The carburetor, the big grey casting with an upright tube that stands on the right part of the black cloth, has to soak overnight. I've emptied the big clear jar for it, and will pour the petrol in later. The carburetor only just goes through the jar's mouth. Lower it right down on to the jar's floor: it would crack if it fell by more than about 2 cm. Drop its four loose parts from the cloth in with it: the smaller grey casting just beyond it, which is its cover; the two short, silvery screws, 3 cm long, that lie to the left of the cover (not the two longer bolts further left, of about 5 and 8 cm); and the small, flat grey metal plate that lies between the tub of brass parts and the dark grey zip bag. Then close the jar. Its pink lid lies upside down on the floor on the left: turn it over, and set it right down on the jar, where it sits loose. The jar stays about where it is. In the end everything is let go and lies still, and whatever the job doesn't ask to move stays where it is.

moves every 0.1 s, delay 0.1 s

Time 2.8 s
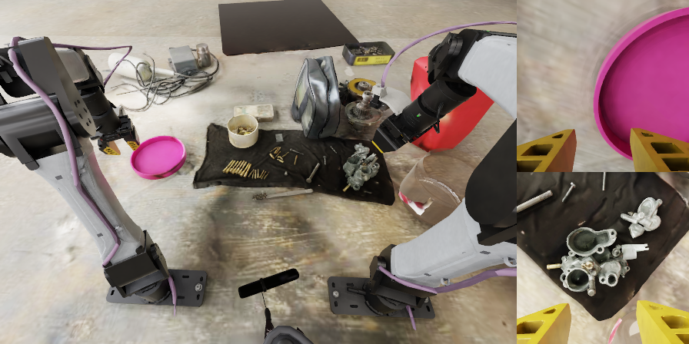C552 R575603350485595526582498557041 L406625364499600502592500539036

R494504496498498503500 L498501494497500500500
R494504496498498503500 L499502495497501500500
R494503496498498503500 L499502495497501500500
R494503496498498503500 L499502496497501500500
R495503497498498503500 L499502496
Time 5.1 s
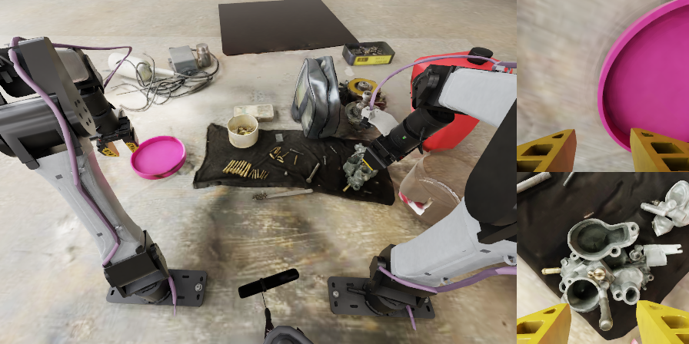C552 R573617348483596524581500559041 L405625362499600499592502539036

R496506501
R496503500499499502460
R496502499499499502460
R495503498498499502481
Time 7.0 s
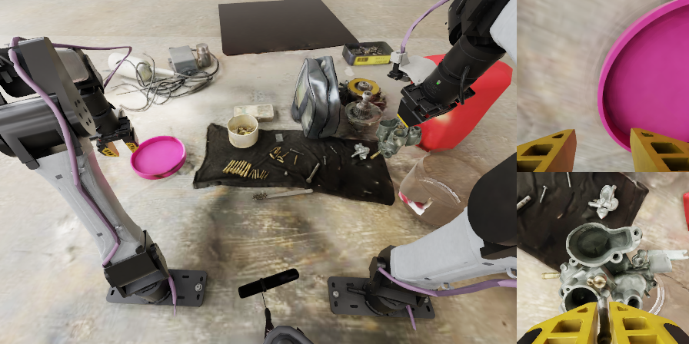C552 R581581345509596528593482531007 L405625362499600499592502539036

R554467465507526484494
R560473464508524484494
R554476470509519484494
R547481474509515485494
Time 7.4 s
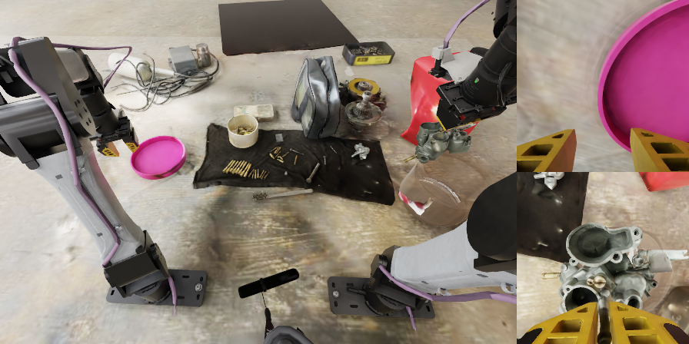C552 R596577333524594524596474506007 L405625362499600499592502539036

R536482484508510486494
R531482492509507487494
R522480499509504488494
R517479502509502489494
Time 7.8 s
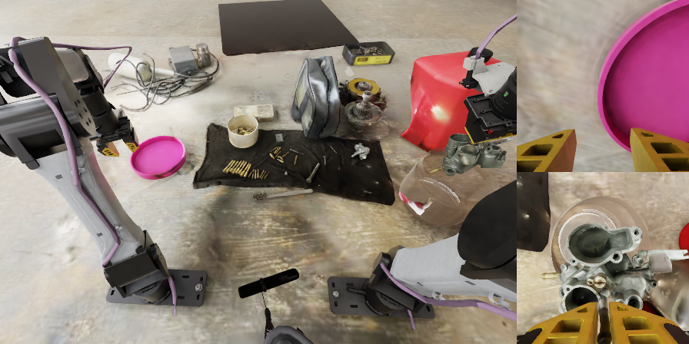C552 R603578328530593522595470498007 L405625362499600499592502539036

R512479503508501489494
R511479503508501490494
R511479502508502490494
R511479502508502490494
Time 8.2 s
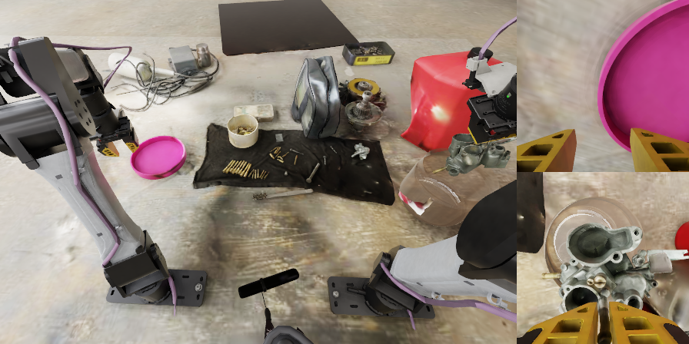C552 R604578328531592523595469499007 L405625362499600499592502539036

R511479502508502490494
R511479502508502490494
R510479502508502490494
R510479502508502491494
R510481502507502492494
R509485502505501493494
R509486503505501493494
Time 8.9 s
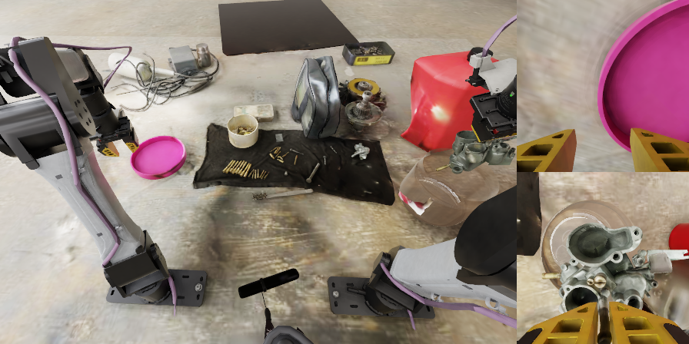C552 R604577328533591524594466497007 L405625362499600499592502539036

R509486503505501493494
R509486503505502494494
R508486503505502494494
R508486503505502494494
R508486503505502494494
R508486503505502494494
R508486503505502494494
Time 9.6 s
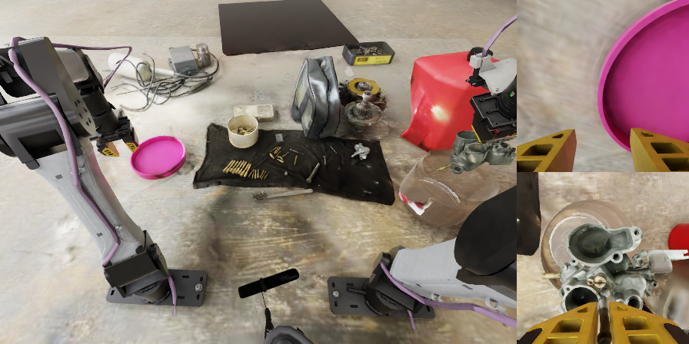C552 R604576328534591524594466498007 L405625362499600499592502539036

R508486503505501494494
R506487503505501495494
R504489502504501496494
R503491502503500497494
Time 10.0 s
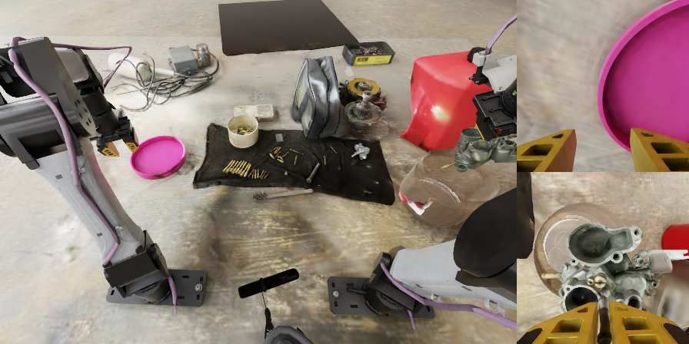C552 R606575328537589526593463496007 L405625362499600499592502539036

R503492502503500498494
R502492502503500498494
R502492503503500498494
R502492503503500498494
R502492503503500498494
R502502503503500498494
R502512503503500498494
R502525502503500498494
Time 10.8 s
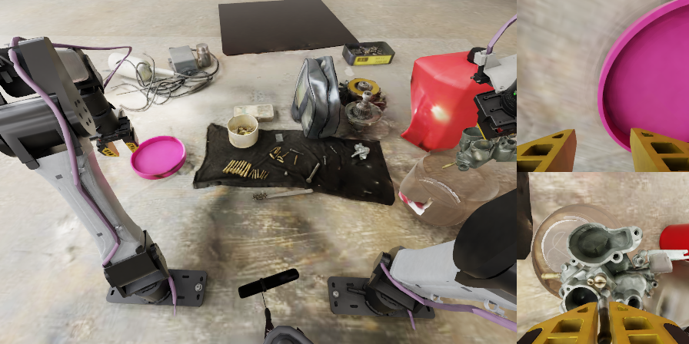C552 R606576328538588527592462495007 L405625362499600499592502539036

R502534502
R503537503
R504534506
R505532507504500497494
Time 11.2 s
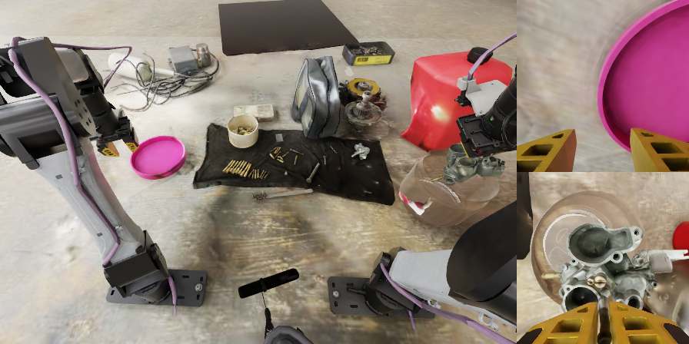C552 R605589327536590525593463496007 L405625362499600499592502539036

R506531507504500497494
R506532507504500497494
R506532507504500497494
R506524506504500504494
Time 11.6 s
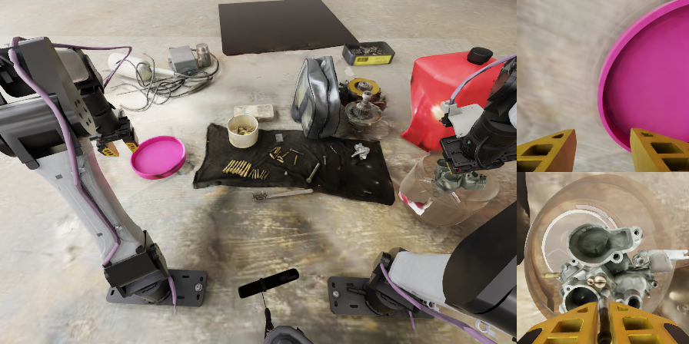C552 R605601327537590525593463496007 L405625362499600499592502539036

R506515505504500510494
R506510505505500516494
R502512507504498520494
R500512508504497523494
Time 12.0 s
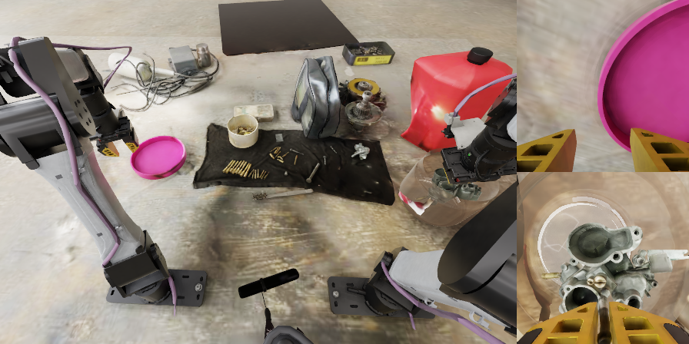C552 R609606325529593525596473491007 L405625362499600499592502539036

R498511508504496524494
R497512507504495525494
R494513505504495525494
R490512505504495521494
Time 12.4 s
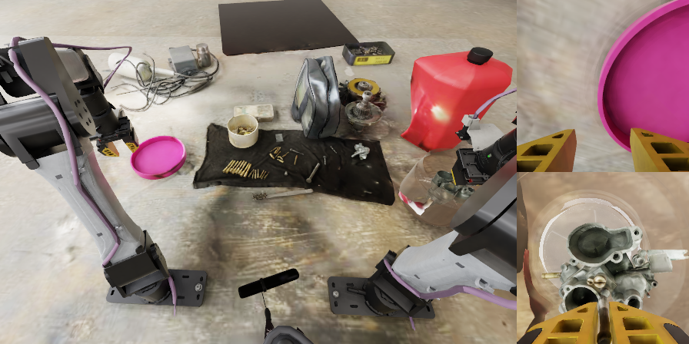C552 R614610326512596527599491489007 L405625362499600499592502539036

R486511505503495517494
R484510505503495514494
R484512505503496512494
R485514503502497510494
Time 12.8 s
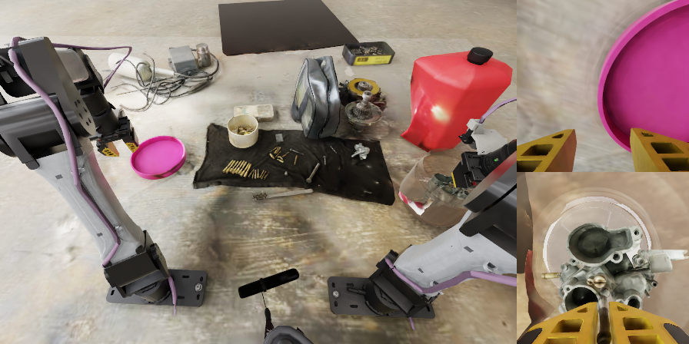C552 R614613326505596528600498491007 L405625362499600499592502539036

R486517503502497509494
R485520502502497510494
R484522502501497510494
R485518502501497510494
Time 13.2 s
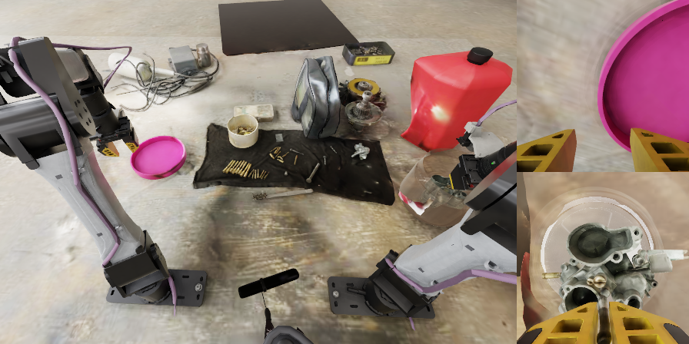C552 R614616327505596529600498492007 L405625362499600499592502539036

R485513502502498509494
R485510502502498509494
R485509502502498509494
R484508501501498510494
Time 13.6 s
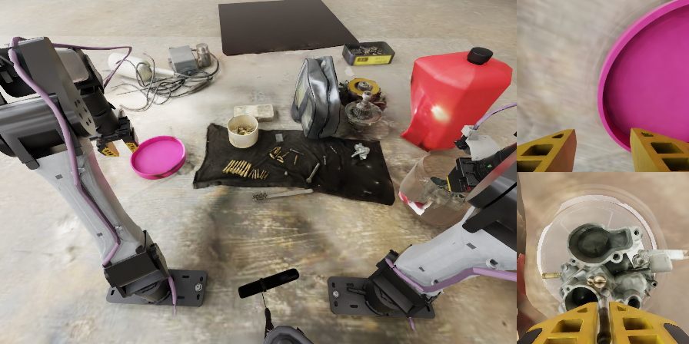C552 R614617327505596529600497492007 L405625362499600499592502539036

R484508501501498510494
R483508500501498510494
R483508501501498510494
R483508500501498510494
R483508500501498510494
R483508500501498510494
R483508500501498510494
R483508500501498510494
R484507500501498509494
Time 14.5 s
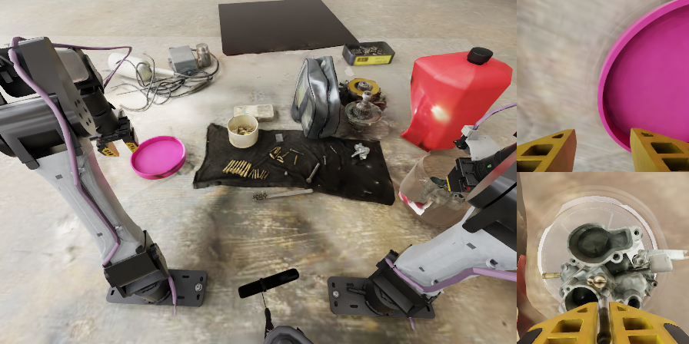C552 R614617327504595530600499492007 L405625362499600499592502539036

R486507500500498508494
R487507499500498508494
R487507499500499508494
R487507499500499508494
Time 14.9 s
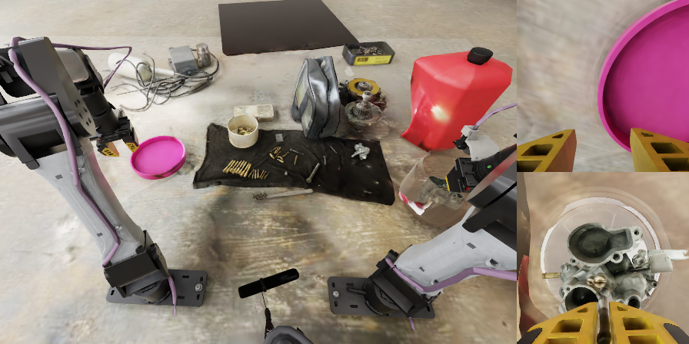C552 R614617327503595530600499492007 L405625362499600499592502539036

R486507500499499507494
R486507500499499507494
R487507499499499507494
R487507499499499507494
R487507499499499507494
R487506499499499507494
R487506499499499507494
R491505499499499505516
R495503500500500503516
R497502499499500502528
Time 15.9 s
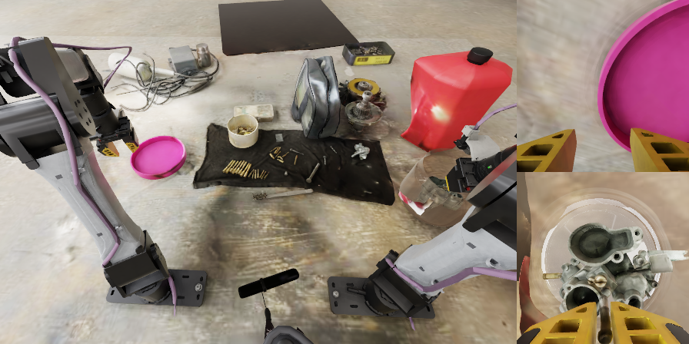C552 R614617328502595532600500493021 L405625362499600499592502539036

R500501498498500500515
R500502497498500500508
R499502497
R498492497
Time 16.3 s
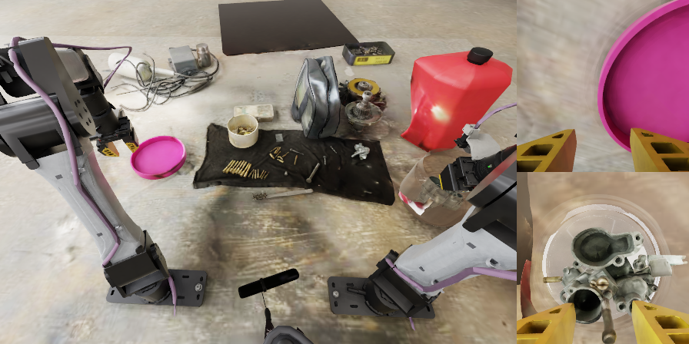C552 R614617328503594533600500493036 L405625362499600499592502539036

R498481496497500501500
R497459497497500501500
R495441497497500501500
R479449512498501502500
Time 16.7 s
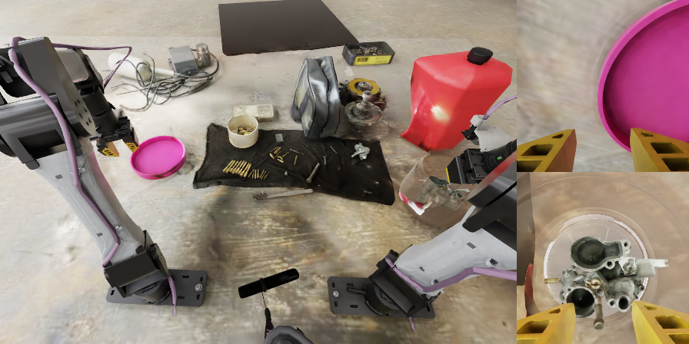C552 R617606330505594535600497493036 L405625362499600499592502539036

R461464527498502504500
R446488541498503506500
R447499547499507505500
R452509548502512503506
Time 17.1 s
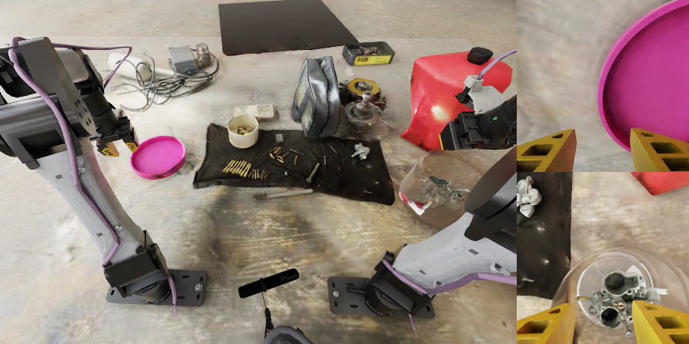C552 R602596344501592539600499499036 L405625362499600499592502539036

R457515551505515501506
R457531544511518500525
R456544537516520500522
R465549532517520499524
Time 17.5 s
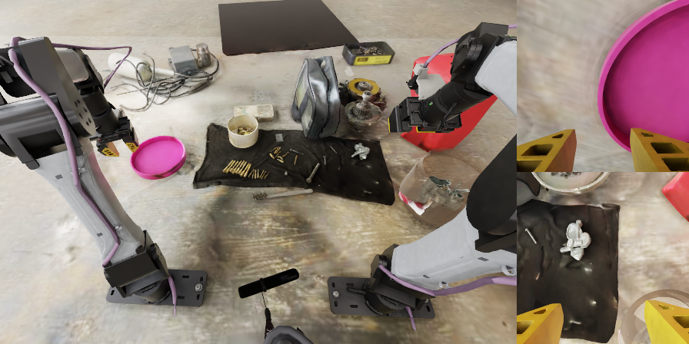C552 R583606358501589545600502494062 L405625362499600499592502539036

R477538537521520497513
R497524544520517495507
R508523544515514496500
R513521535509511497500
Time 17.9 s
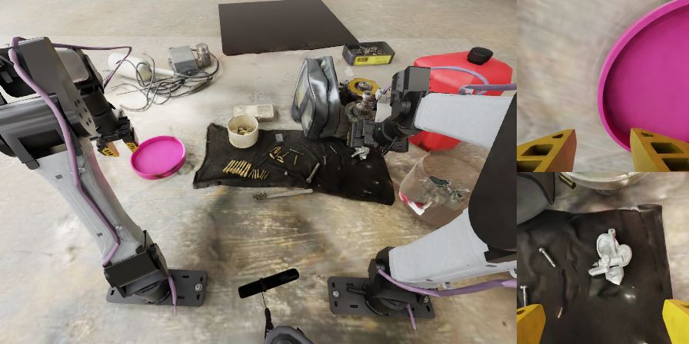C552 R575618367507582556599503484075 L405625362499600499592502539036

R512520524506508497500
R510511513504506497500
R508506506502505497500
R506506501500505498500
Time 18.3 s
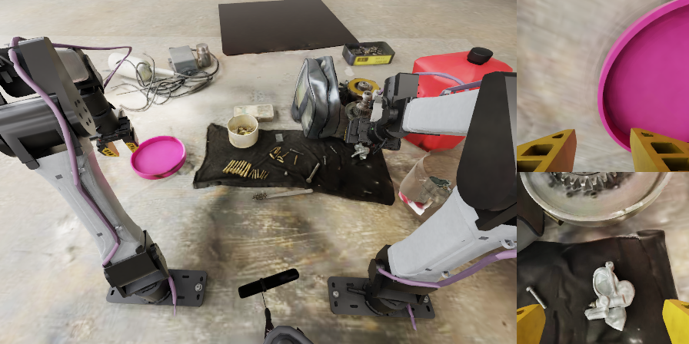C552 R577621373509579561598503481075 L405625362499600499592502539036

R505508499499504498500
R505508498498504498500
R505509497498504498500
R505509497497504498500
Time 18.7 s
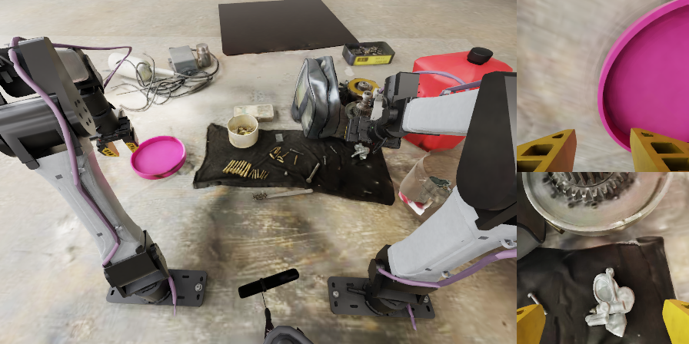C552 R577621374509578562598503481075 L405625362499600499592502539036

R505509496497504498500
R505509496497504498500
R505509496497504498500
R504509496497504498500
R505510496497504498500
R504509497498504499500
R504508497498503499500
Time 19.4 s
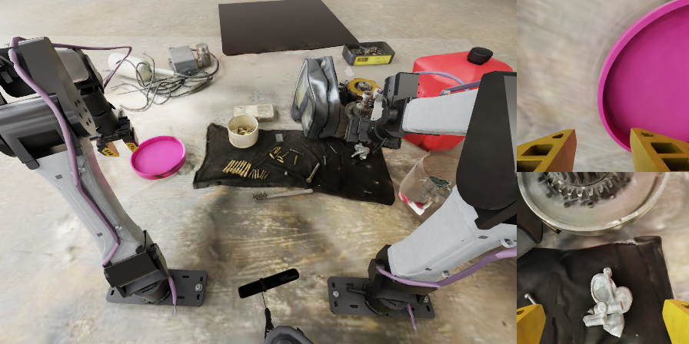C552 R578621373510579561598503480075 L405625362499600499592502539036

R503508497498503499500
R503508497498503499500
R503508497498503499500
R503508497498503499500
R503508497498503499500
R503508497498503499500
R503508497498503499500
R503507497498503499500
R503506497498502499500
R502504497
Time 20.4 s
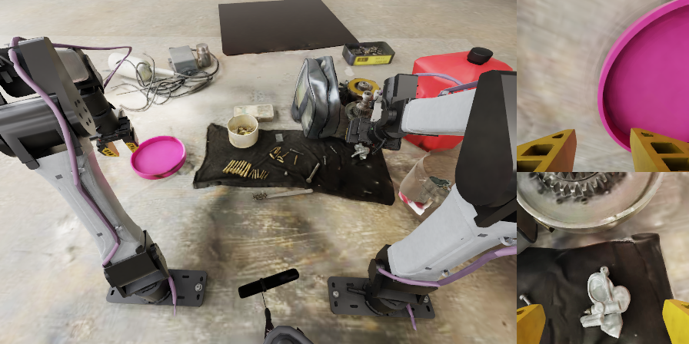C552 R578623373512579560597502478075 L405625362499600499592502539036

R501503498
R501503498
R501502499
R501502499
R501510500
R502519501
R503528501
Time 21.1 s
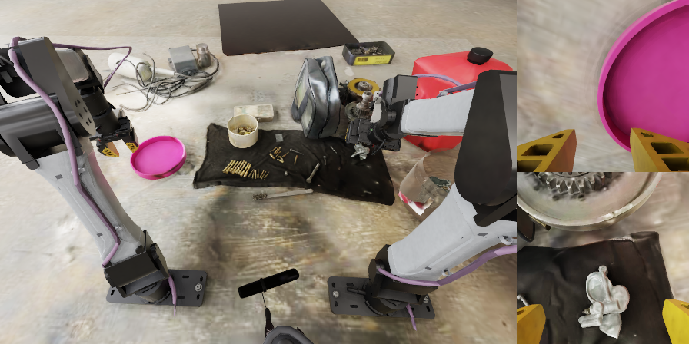C552 R578625373512579560597502478075 L405625362499600499592502539036

R503532502499501499500
R502526504
R503518506
R503511506503501499500
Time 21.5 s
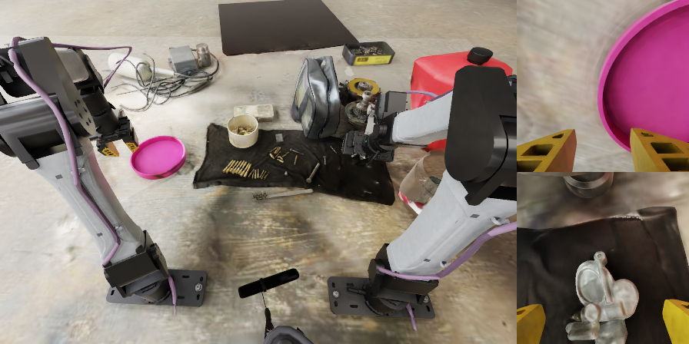C552 R578635373512581557597501477075 L405625362499600499592502539036

R502508506503501499500
R502505504
R502503502
R502501501501501500460
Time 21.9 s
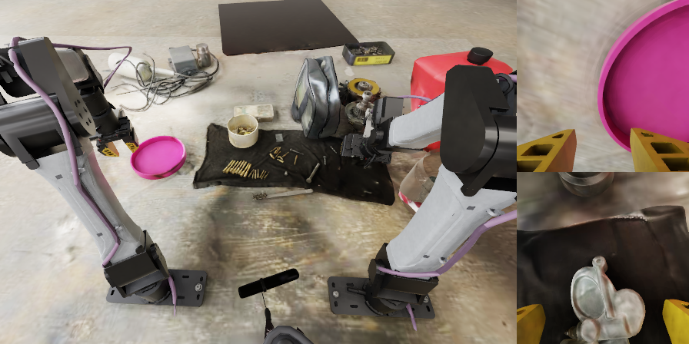C552 R579637374512580559597502477075 L405625362499600499592502539036

R501501500500501500460
R501502499499501500460
R501503498499500500460
R501502498499500500461
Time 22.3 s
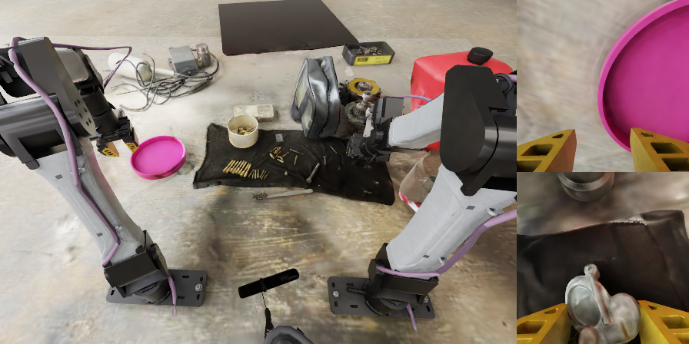C552 R579637374513579559597502477040 L405625362499600499592502539036

R501502498499500500461
R500493495
R499483492
R500461485499501500490
R501441480
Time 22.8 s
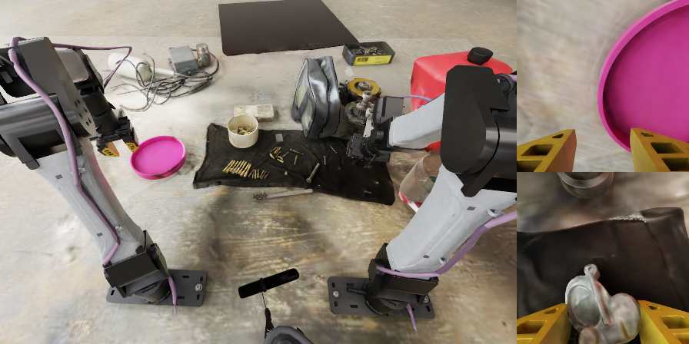C552 R578635372512581558597502477040 L405625362499600499592502539036

R513426476497510502490
R525422473493519503490
R536429466487526505490
R540439455483530507490
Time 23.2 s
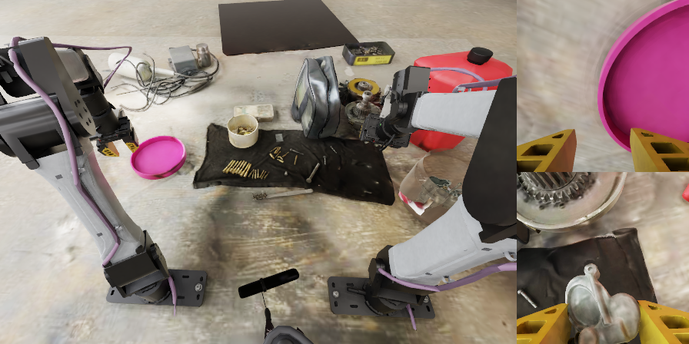C552 R585611369518580557594504465040 L405625362499600499592502539036

R545456442481528508490
R548466434482525507490
R550482429485518506490
R550489430488512505490
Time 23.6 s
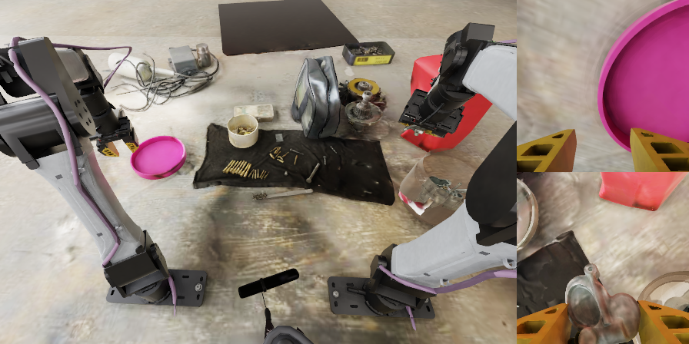C552 R603600355526589538579503439040 L405625362499600499592502539036

R541501441492506503490
R533509454495502502490
R514521474498497501490
R502530488500494501490
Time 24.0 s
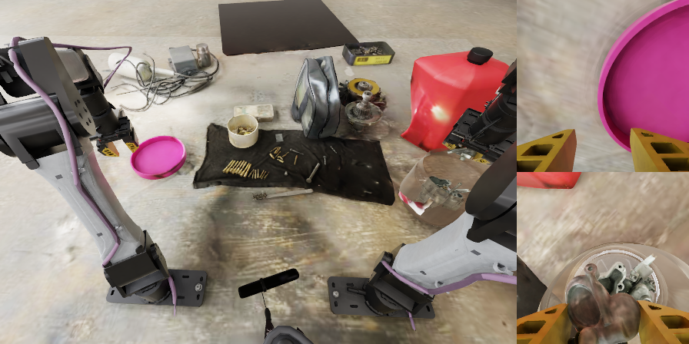C552 R617604337527593526570500429040 L405625362499600499592502539036

R498524499502494499490
R500514504504495498490
R503501507505496496490
R502496507505497497490
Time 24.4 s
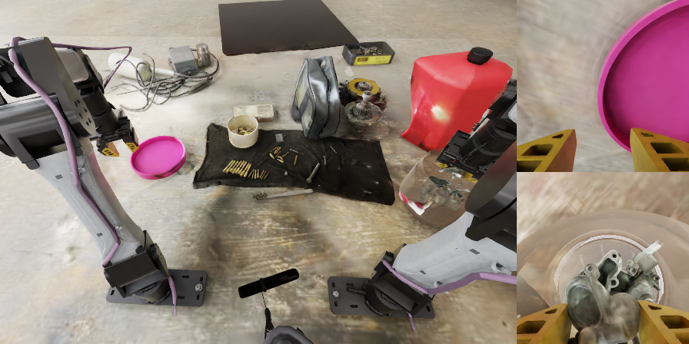C552 R616613336525593526573500431040 L405625362499600499592502539036

R501494504503497498490
R500494503502497498490
R499494501502498499490
R499495501
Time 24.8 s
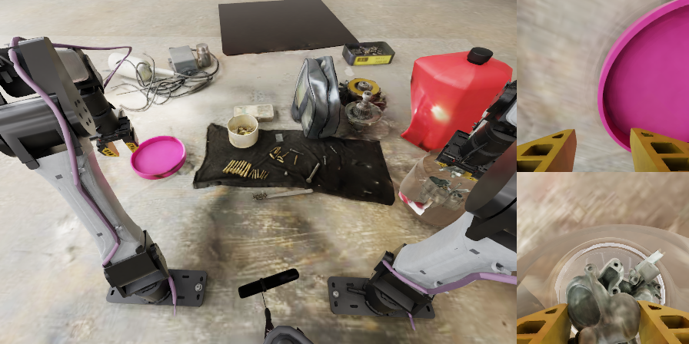C552 R617613337526593528573500432040 L405625362499600499592502539036

R498495500
R498495500
R498495500
R498495500
R498495500
R498495500
R498495500
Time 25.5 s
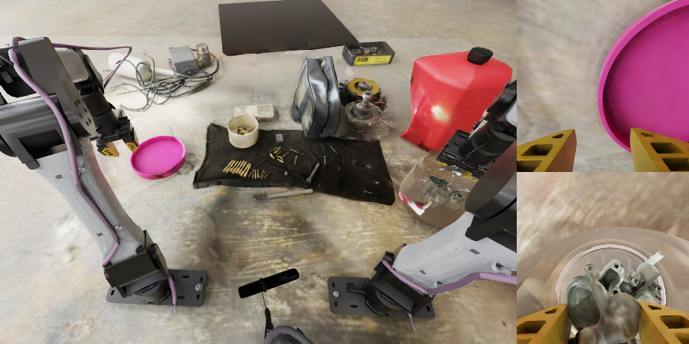C552 R617613337526592528573501432040 L405625362499600499592502539036

R498495499
R499496499
R499498499
hold
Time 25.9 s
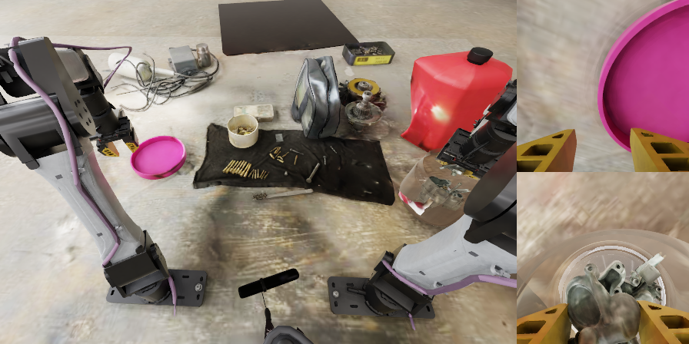C552 R617612337526592530574501433040 L405625362499600499592502539036

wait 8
R499500499499500500518
R499500499499500500518
R499500499499500500517
hold
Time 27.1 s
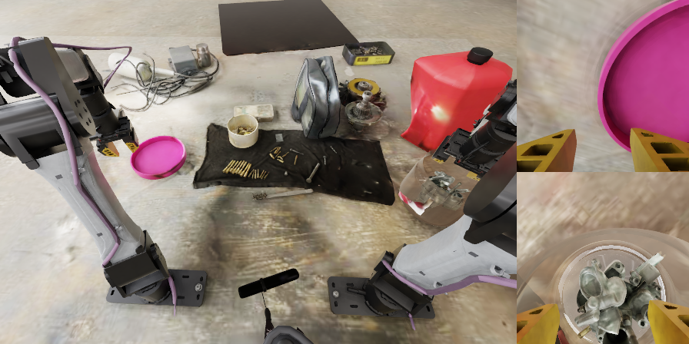C552 R616612337526592530574501433057 L405625362499600499592502539036

hold
hold
R500490499
R500479499
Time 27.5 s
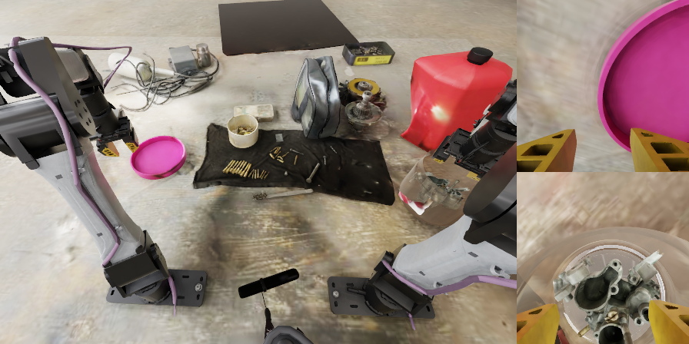C552 R616612337525592529574501433057 L405625362499600499592502539036

R493461505501497499500
R487446511504494498500
R465457522506486499500
R444476530508478500500
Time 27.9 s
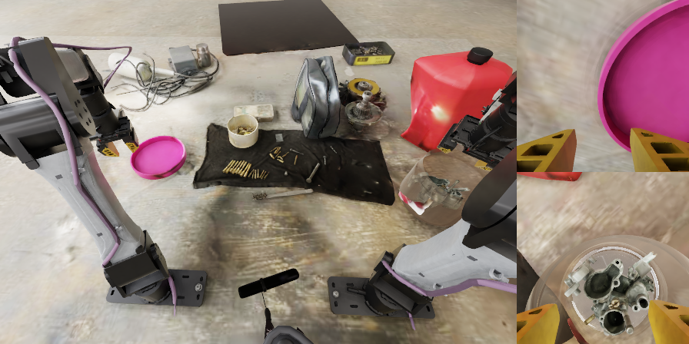C552 R613598340527590534577501436057 L405625362499600499592502539036

R430499536508473501500
R429511538508471502500
R443514536511470501495
R456510536515469499495
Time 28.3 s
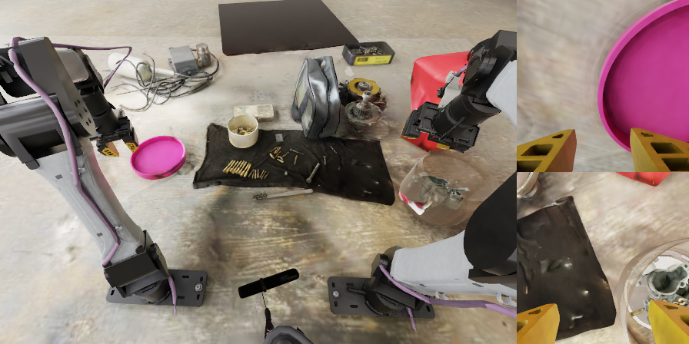C552 R590600350512588545593506464055 L405625362499600499592502539036

R464509534518467499494
R465507536520465498494
R462508537521462498494
R460510538521460498494
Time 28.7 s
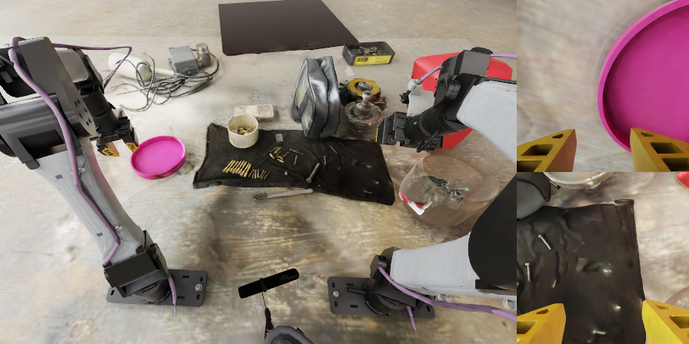C552 R580606356495582557599509495047 L405625362499600499592502539036

R460512537521460499494
R460516537520460499494
R462522536517465500494
R464525536516470500494
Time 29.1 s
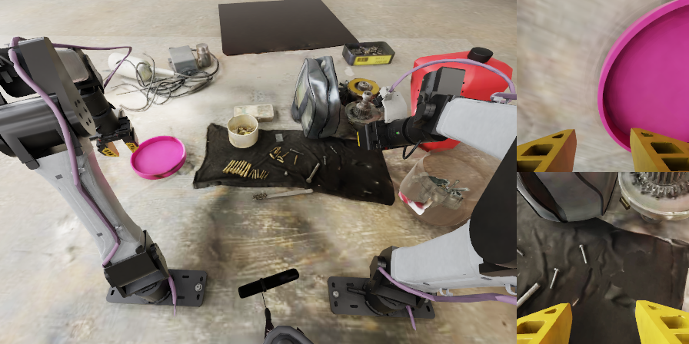C552 R569612364474573563595507532038 L405625362499600499592502539036

R470528534512480500494
R476530531510488500494
R483523526508494500495
R488518522506497501500
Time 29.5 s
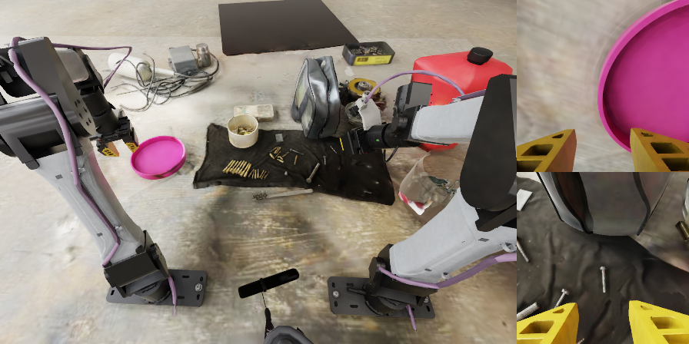C552 R561623371464570562588504547030 L405625362499600499592502539036

R493509516505498501500
R496505512504499501500
R497504508
R497505506
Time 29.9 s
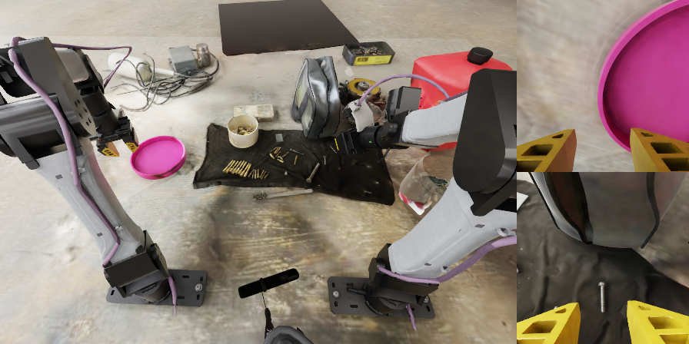C552 R561623374464567565588501548030 L405625362499600499592502539036

R497506504
R496507503
R496508503
R496508503
R496508502
R496508502
R496508502
R496508502
R496508502
R496508502
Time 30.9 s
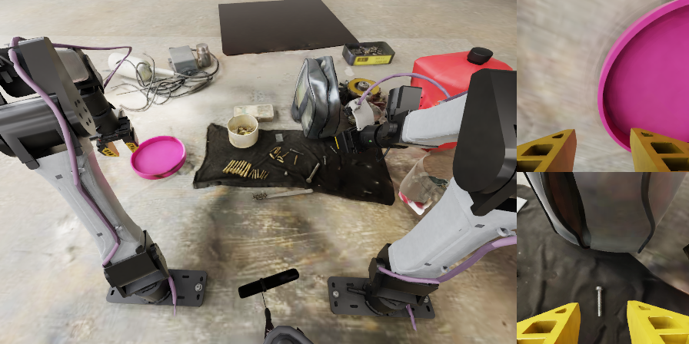C552 R561623375464566566588500548030 L405625362499600499592502539036

R496507501
R497504501
R498501501
hold
